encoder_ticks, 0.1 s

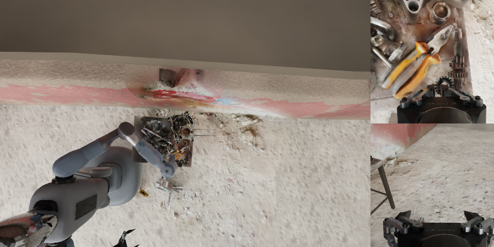R joints -113 76 72 137 19 -31 -39, 299 -320 154, 78 24 -57, 30 -95 2, 103. L joints 2 -57 36 -80 -148 -32 -79, 579 185 39, 21 5 -98, 96 -17 20, 13. Camera 623 353 1362, 0 10 -99, 100 2 0
763,2910,2865,3602,2263,1694,1607,103,2069,1405,2455,1143,368,1685,1144,13

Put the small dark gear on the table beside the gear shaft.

763,2910,2865,3602,2263,1694,1607,103,2082,1395,2459,1159,370,1686,1162,0
